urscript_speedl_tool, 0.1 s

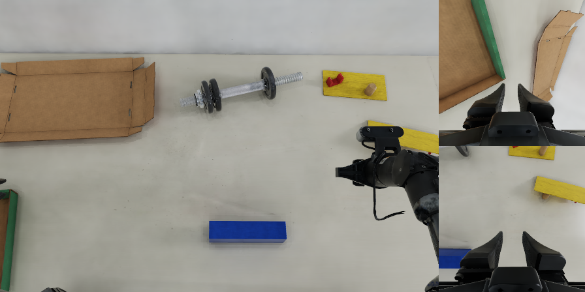R 332 769 291, 0 95 32, 100 0 0, 39. L -504 823 270, 17 84 52, 8 -54 84, 26. Camera 909, 1 91 42, 100 -1 0

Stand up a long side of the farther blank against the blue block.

speedl(in_tool([0.000, 0.000, 0.000, 0.00, 0.00, 0.00]), a=5) # right
rq_move(152) # right
speedl(in_tool([0.011, 0.092, 0.094, -0.14, -0.13, -0.03]), a=5) # left
rq_move(189) # left
